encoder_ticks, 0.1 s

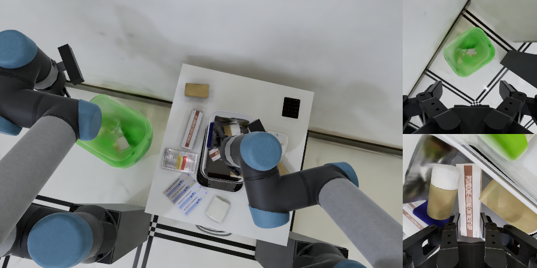R joints -158 -86 146 -160 -79 75, 272 -5 38, 9 24 -97, -78 -59 -22, 28. L joints -183 -96 138 -132 -90 54, 353 427 85, 0 0 -100, -84 -54 0, 85. Camera 125 27 1003, 19 3 -98, 16 -99 0
252,1072,3708,223,1147,2904,28,-33,956,3619,545,1021,2665,85

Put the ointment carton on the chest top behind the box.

251,1044,3701,257,1147,2904,0,-33,956,3619,545,1021,2665,85
